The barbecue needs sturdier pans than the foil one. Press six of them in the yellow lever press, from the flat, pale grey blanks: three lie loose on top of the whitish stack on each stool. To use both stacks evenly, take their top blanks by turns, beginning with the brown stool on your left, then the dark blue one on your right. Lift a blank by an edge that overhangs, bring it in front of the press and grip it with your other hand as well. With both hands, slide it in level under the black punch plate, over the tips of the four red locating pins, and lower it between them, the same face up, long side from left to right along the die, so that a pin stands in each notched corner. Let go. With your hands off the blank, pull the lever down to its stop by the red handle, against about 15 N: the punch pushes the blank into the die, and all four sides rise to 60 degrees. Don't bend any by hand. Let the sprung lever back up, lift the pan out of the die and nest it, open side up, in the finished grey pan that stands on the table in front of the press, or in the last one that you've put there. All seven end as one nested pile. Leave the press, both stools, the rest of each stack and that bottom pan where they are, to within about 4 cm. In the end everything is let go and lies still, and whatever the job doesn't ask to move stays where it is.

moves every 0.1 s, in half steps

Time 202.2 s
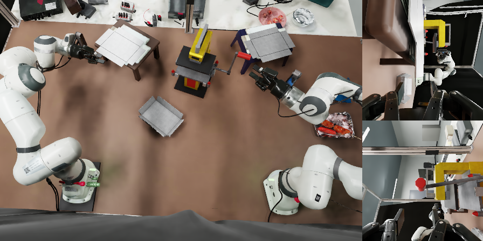C570 R584730396424500565499600500051e697679276 L397782445596505473505400501051e339715365

L520486547501484487500
L516490540502488489485
L514492532500490493485
L511494528500490496476
L511492525500490496486
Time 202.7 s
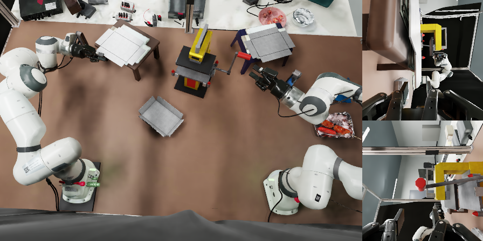C570 R584730396424500565499600500051e697679276 L398782448597502475502400501033e339718366

L512492523500490496478
L512492523500490496485
L510494518499492497481
L508496510499496497487
L505498503500498500488
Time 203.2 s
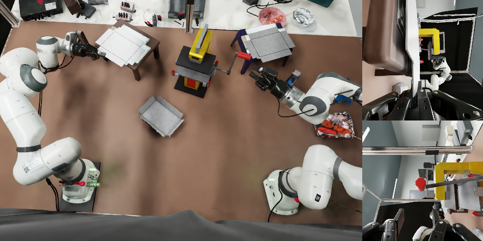C570 R584730396424500565499600500051e697679276 L399781451598500478500400500005e340718366

L503500499500498500494
L501498498500500500495
hold
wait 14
R493504496501498503500 L498488496
R486506492501494503500 L496480495502500497497
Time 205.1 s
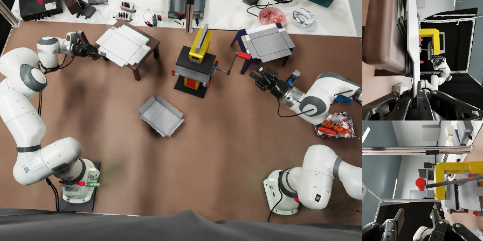C570 R584730396424499565499600500051e697679277 L400781451598500478500400501003e339717365

R467516480501486510500 L496462488503498495497
R449522469502476515500 L497446482504498493497
R419534451504466524500 L509448459506496494497
R397540438505458531500 L518458439506496494497
R382544424505460531500 L539472400507492497497
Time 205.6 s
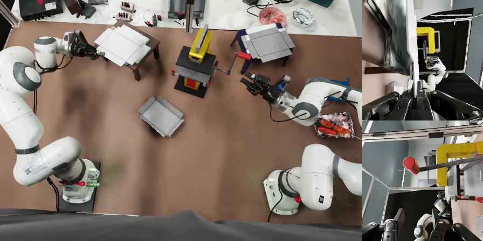C570 R573736389416488553488599503051e699682287 L401774446598498479498400500003e338708362

R375544417506466529500 L557482371507488497497
R369544412509476517500 L572486338505484499497
R367544406510484506500 L581484315504482500497
R375540409506490490500 L586484300503482502497
R384538414502494480500 L590486288502482504497
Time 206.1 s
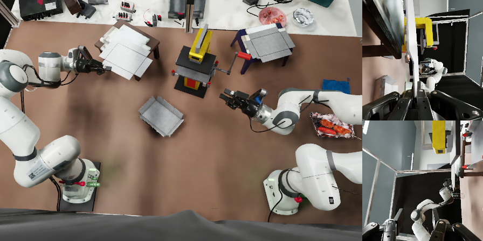C570 R549744372411479541479598505051e695686309 L414773419599495487495400499003e341686350

R395534415497490463500e427444533 L597490288502480504497
R400536414490486450500 L598488298504480505497
R411534419485480440500 L612484322508478507497
R423534426483478436500 L624480341509478508497
R438530444483480443500 L646480371510478506497
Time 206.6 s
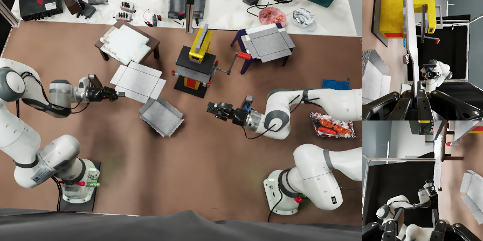C570 R533748357406507533507600498051e684677312 L436773383600495501495400502003e353668335

R444524457483482450500 L662482390510478506497
R458520470485488463500 L680484419512480507497
R467516480487492471500e424444480 L693482439513482506497
R478514489489496479500e438454475 L697478460514484504497
R487512494490498485500 L699474473514486499497
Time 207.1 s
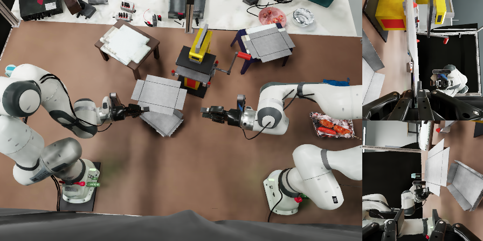C570 R527750351406524526523597495051e675669310 L468775366599501517501400502003e372661329

R494512499493500489500 L690470486514486497497
R498508499493500491500 L687468496511486493497e556528550
R500506500492500493500 L670466509511488490497e542538565
R498502499492500493500e477478477 L658464516508488486497
R497500501494500494500e476478474 L628466524508490486497
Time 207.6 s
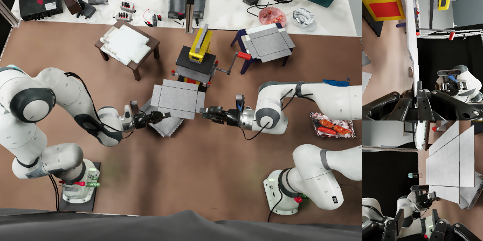C570 R527751351407527525526596492051e671667309 L493775359597504525504400499003e382662331

L605468528506492487497
R499506502 L577468530506496487497
R502506501 L560466532506496487497
L552464529506498487497
R503496502 L548464529507498488497
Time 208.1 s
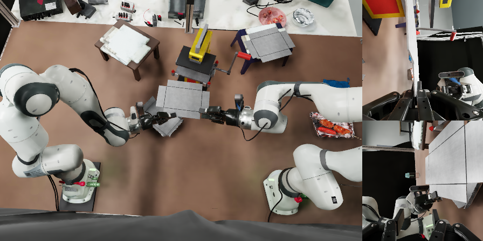C570 R526752351408530525529595492051e668664306 L498776359596503527503400500003e383665337

R502494501 L546462528507500488497
R501494498 L546462528507500488497
R499494497 L543466526506500490497
R500494496 L533474520505500491497
R500494496 L519484511503500495497
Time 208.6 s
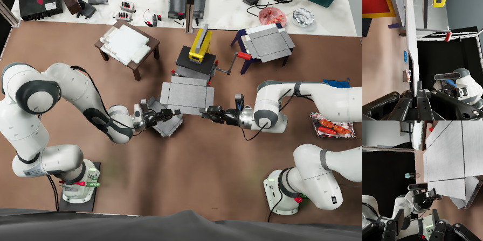C570 R527752352408530525529595492051e668664306 L504772363596498527499400497003e384667339

R500494496 L506492506
R500496496
R500498496 L494500499
L494500499
R502502497 L494500499
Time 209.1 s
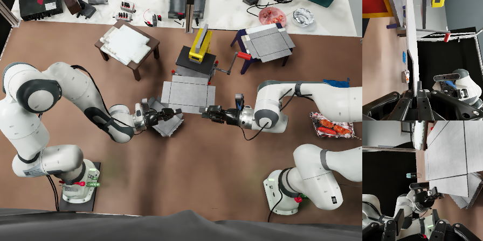C570 R526751352408529525528596492051e669665306 L505771363596497527498400497003e384668340

R502502497 L495500497
L495500497
L496498495
L496498495
L498498496
L497496498
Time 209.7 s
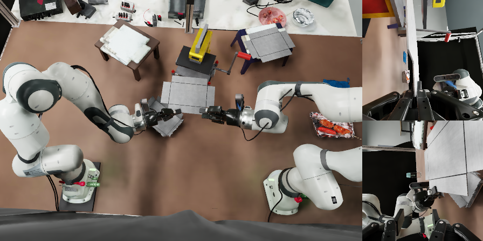C570 R527751351408529525528596491051e669665306 L504772363596498527499400497003e383668340

L498496499
L498496499
L498496499
L498496499
hold
hold
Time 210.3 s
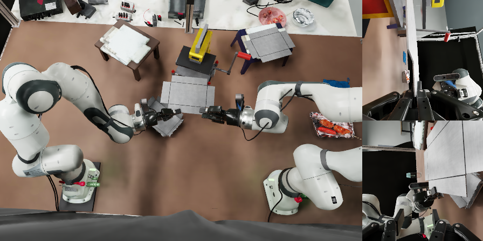C570 R527751351408529525528596492051e669665306 L504771363596498527499400496003e384667339

hold
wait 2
R500506500499496502500
R501510498498494503500
R505524496494486510500
R503534490488478516500
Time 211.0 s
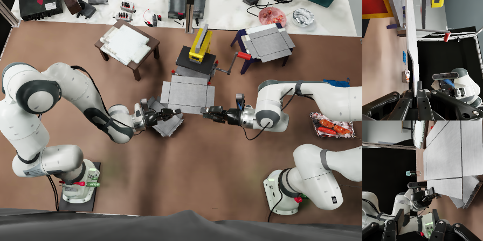C570 R528753352407528521528596495051e671667308 L504771363596498527499400496003e384667339

R497544486487476522500
R491548483485480528500
R482550484489490531500
R474554485491498530500
R465556493502512527500e435510566
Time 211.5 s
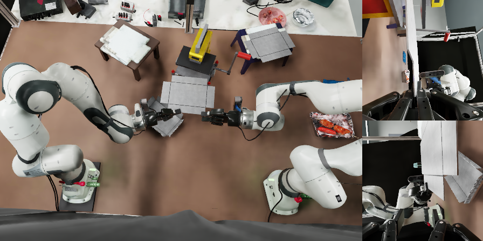C570 R528762350402513513512599492051e673676322 L504771363596498527498400496003e384667339

R461558500510522522500e414508569
R463554508513528517500
R467550515514530511500
R477538519513524506500
R483528520511520502500
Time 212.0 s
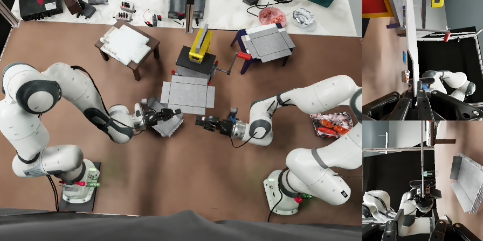C570 R522769349403500526500600497051e664680333 L504771363596498527498400497003e384667339

R490518520507514500500
R496512519504510500500
R499510518503508499500
R499510518501508498500
R496508514501506498500
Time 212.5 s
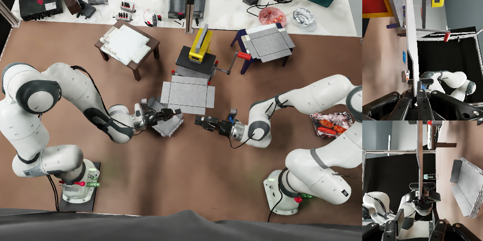C570 R521770350404499529499600500051e662681335 L504771363596498527498400497003e384667339

R497508512
R497508510
R496506507
R497502505
R498500503
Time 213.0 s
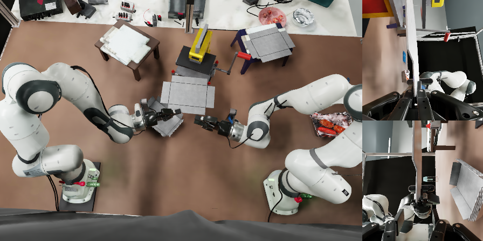C570 R521771351405499531499600500051e660681336 L504771363596498527498400497003e384667339

hold
hold
hold
hold
hold
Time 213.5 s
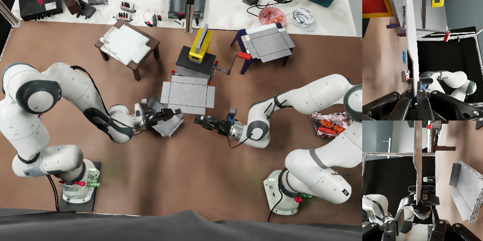C570 R521771352405500531500600501051e660681335 L504771363596498527498400497003e384667339

hold
R498500503
R496500511497502501500
R491500523497504501500
R488500532499506502500
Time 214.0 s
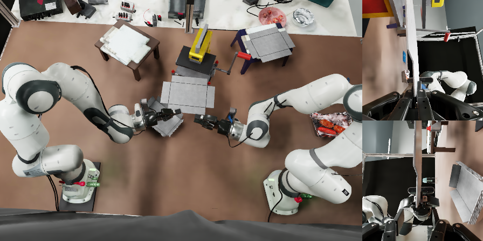C570 R521771353405500532500600501051e659680335 L504771363596498527498400497003e384667339

R485500540499508502500
R484500542499508502500
R487500537499506502500 Le488506512
R489502531 Le487508513
R492502521499504502485
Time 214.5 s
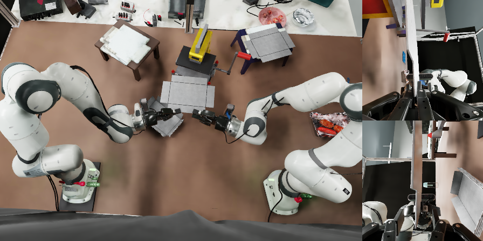C570 R518771360407499536500600501050e657681336 L504771363596497527498400496003e383667339

R494504513497504501485
R496504507497502501476 L502504497
R497504505497502501485 L503506495
R499504506497500501478 L502506497
R499504506497500501485 L503504499
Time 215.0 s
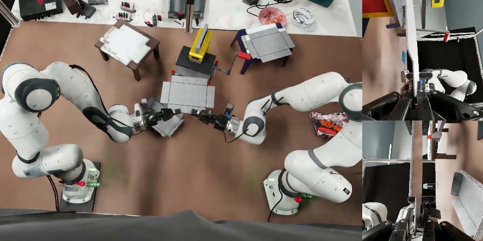C570 R518771361407500537500600501018e656681337 L504771363596497527498400497003e382668340

R498504503499500502485 Le489508514
R497504501497500501492 Le487508513
R496502500497500501488 L502500504
R496502500499500502494 L502500504
R497502501500500500495
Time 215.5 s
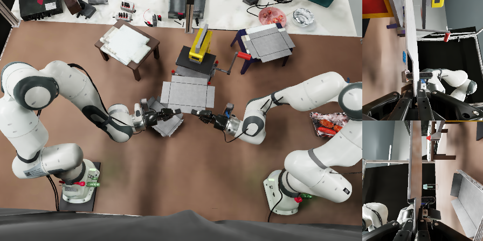C570 R518771361407500538499600500003e657682337 L504771363596498527498400497003e380669342

hold
R498498508 L503498511
R499498518501502498500 L503498523500504500497
R502498550501506498497 L506496555500508500497
R506498576501512498497 L510498583498514499497
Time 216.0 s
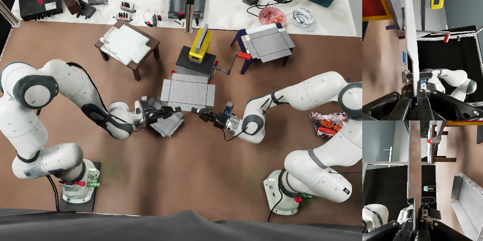C570 R518771365408499539499600500003e657683338 L504771367597498525499400495003e379670344

R507498605501516498497 L514498613497518498497
R509500620498520499497 L517500631496520500497
R510504627498520499497 L517504639494520499497
R511506628497520498497e482506510 L519506640493520500497
R512510619497518498497e479506511 L520510629491518499497
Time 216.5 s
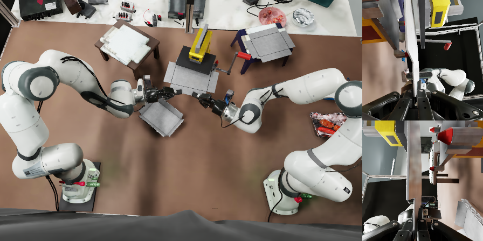C570 R519770387414498550498600502003e656685340 L506770391599497512498400493003e376676351

R515512612495518497497 L521512620491516499497
R515514603495516497497 L521514608491514499497
R515512595495516497497 L521514601491514499497
R514512574494512499497 L520512580490512501497e531538530
R513510557494510499497 L518512560490508501497e530528520
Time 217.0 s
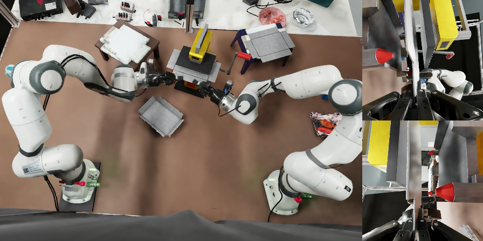C570 R521771405419498558499600502003e653687343 L507771410600497503497400494003e377685359

R511508532496506500497 L514508534492504502497
R507504516 L511506516493502500497
R504502505 L509502505493502500497
L506500501493502500497
L506498501493502500497
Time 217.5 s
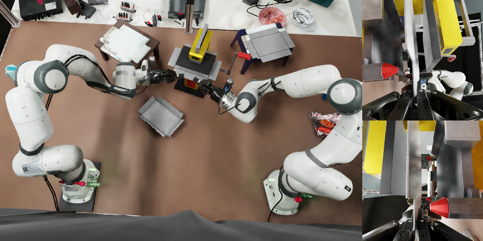C570 R522772408420499560499600501003e654689344 L508772413600497503497400494003e378687360

L506498501493502500497
L504498500493502500497
R499496497 L504496498
R498494496 L502494497
R498494496 L500492496
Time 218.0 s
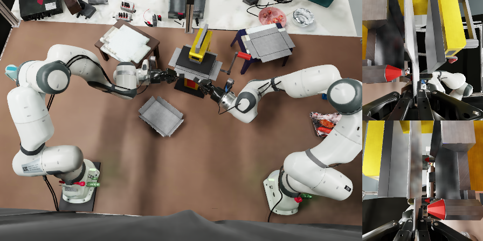C570 R522773408421500561499600500003e654689344 L509773414600498502498400497003e380688360

R498492496 L500492496
R498492496 L500492496
R498494496 L500492496
R498496496 L501494494
R498498496 L501496494
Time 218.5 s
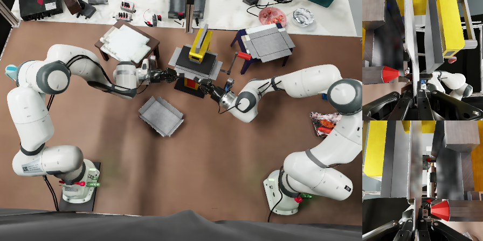C570 R522772408420499561499600500003e653688343 L509772414600498502498400498003e380687360

R499500495 L500498493
R499500495 L500500493
R499502495 L500500493
R498502496 L501500494
L501500494
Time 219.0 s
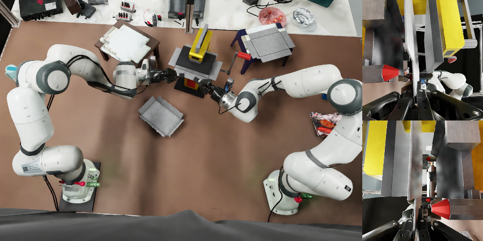C570 R522772408420500560500600500003e653687343 L509772413600497502497400498003e380687360

L502498497
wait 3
R502502501500496500497 L504502498502498501497
R503506502 L505506499502494501497
R504512505500494500497 L505512499502494501497
R506518506502494501497 L506518501503492499497
R507522509 L508522502503494499497
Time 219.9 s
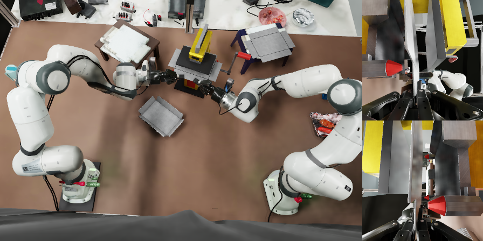C570 R522773407419500558500600500003e653687343 L509773412600498502498400498003e380687360

R505528510 L506526506503494499497
R504532512 L505532508503494499497
R503534514 L505534510503494499497
R504534516 L505534510504494498497
R503534518 L504534512504494498497
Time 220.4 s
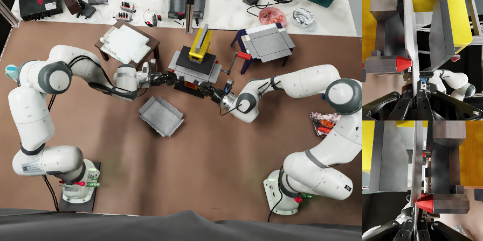C570 R522776406417501556501600500003e652688344 L509776411600498502498400499003e381688360

R505528519 L505528515504494498497
R505528519 L505528515503494499497
R505528519500504504532 L506528513503494499532
R506526518500504504532 L506526513503496499532
R506524518500504504530 L507524511503496499531
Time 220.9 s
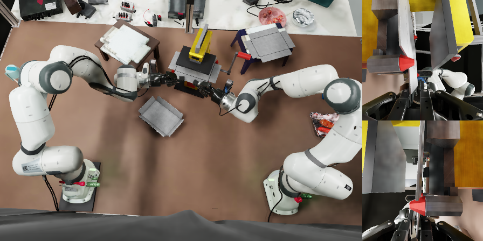C570 R522778406417501556502600500018e652690345 L509776411600498502498400498018e381689361

R507516516500504504521 L504524516503494499521
R506508513502504504512 L499524518502494501513
R505500508 L498520515
R503496502 L497516512
R503494499 L497510510
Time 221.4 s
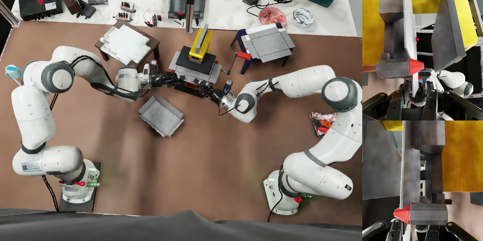C570 R522780408418500557499600500035e653694347 L510779412600496504497400497036e381692363

R503492499 L497504505
R504494498
R504494498
R504494498 L498496496
R504494498 L498496496
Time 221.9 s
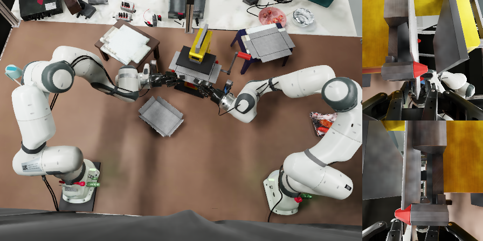C570 R522780409418499558500600501035e653694347 L510780413600498505498400497036e381692363

R504494498 L498496496
R502496497 L498496496
R501498494 L498494496
R501500494 L498496496
R501500494 L498496496
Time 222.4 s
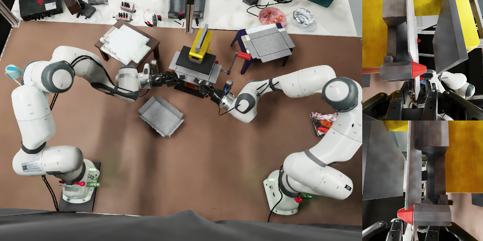C570 R522780408418499558499600501035e653694347 L510780413600498505498400497036e381692363

L498498496
L498498496
L498500496
L498500496
hold
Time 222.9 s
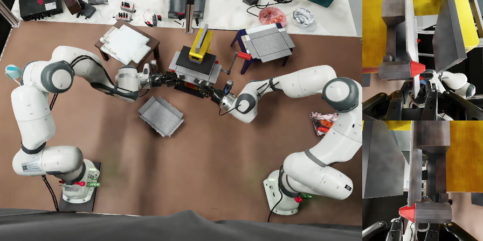C570 R522779408418499557500600501035e653693347 L510779413600498505498400497036e381691363

hold
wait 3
R500500493497498501500 L493500491
R499500483497496501500 L486498485
R497498458497490501506 L470498465
R498498438497486501506 L458494449
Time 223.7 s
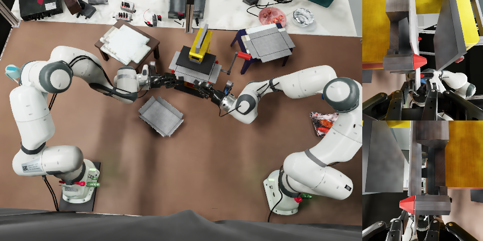C570 R522779405417500556500600500039e654692346 L508780410600499505499400498036e380690362

R505490430499484502509 L454488452497500501500
R514482434499486502500 L458482458495502501500
R536460444499490502510e519438449 L464470478483502509500
R554440453500494500506e523416427 L470462496470504515500
R581412455502496501512 L472452509455500524496
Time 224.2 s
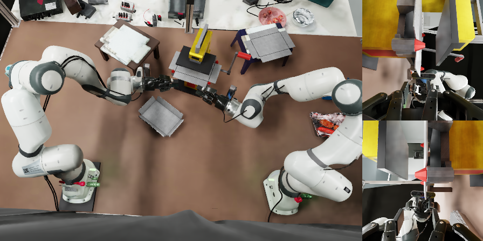C570 R526775395414500552499600499053e659686340 L501778407600505506504401510035e377682356

R602394454502498501507 L471448513444496534500
R626388469501500498508 L469444509438490537492
R642392481500504496500e512362295 L465442504436484541495
R651406502500508493500e531398301 L463444499437480539500
R653416517498510492500e562446323 L463446496441480537500
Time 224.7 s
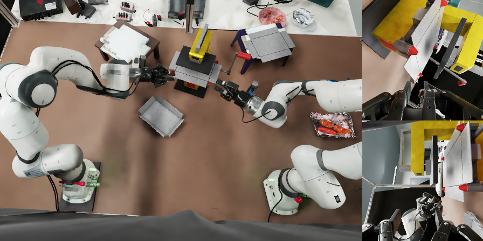C570 R549754392417498555498600500061e669668312 L495769411595529510521416549027e379668341

R654412532499512495500e597492343 L466452494451482531500
R654394543501514498500 L469460493458486526500
R644378547504514505500 L479472492470490519500
R632366544507514509500 L485482493477494514500
R610374545509512512500 L494490494486500508500
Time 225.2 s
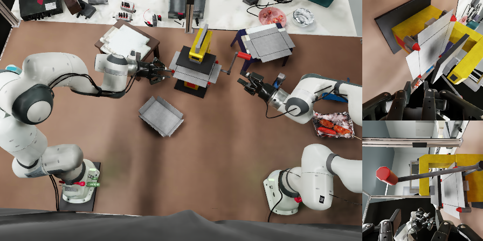C570 R575744398422506563504600496061e682667288 L490763410589544511525432570027e382661328

R594384550510508511500 L499496495492502505500
R568406562508504510494 L502498497496504502500
R551422575508502507494 L504498498
R531438572506502506495 L505496499
R521452566505500503500 L505496499501506503500
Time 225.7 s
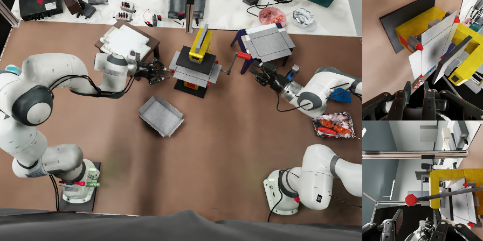C570 R586734405424502565501600498055e689672282 L490763409588545510525435571027e382660327

R510462550 L506494501
R506466541 L507492504
R505470534 L507492504
R506470532 L507494504
R509470531 L504498500
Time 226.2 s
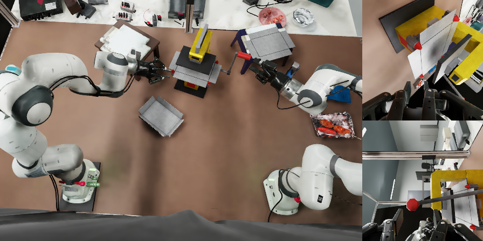C570 R586733408424501565501600499055e690672284 L490762410588546509527435571027e382660327

R509470531
R508474526
R504482516
R500490507
hold
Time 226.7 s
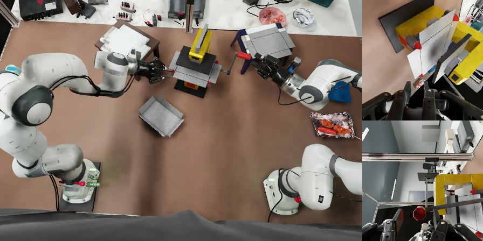C570 R587730412424500565501600500055e690673286 L490762410588546509527435571027e383660327

hold
R502500497
R502500497
R500500496
R500498496
R500498496
R500500496
R500500496
R500502496
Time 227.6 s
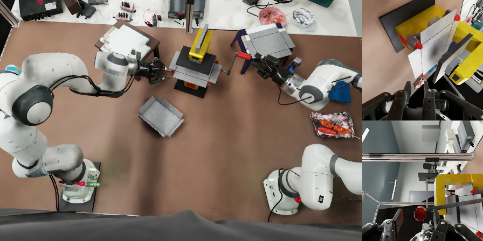C570 R587730412424500565500600500055e690673286 L490762409588546508527435571027e382660327

R500502496
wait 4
R495500504
R487500506
R467500515
R448500525
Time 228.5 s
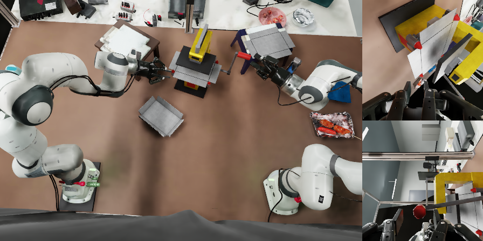C570 R586730411423500564500600499055e690673287 L490762410588546509527435571027e382660327

R434500532500502500494
R429500541503504499494
R442500542504504498495
R455500540503506495500
R474500536503506495491
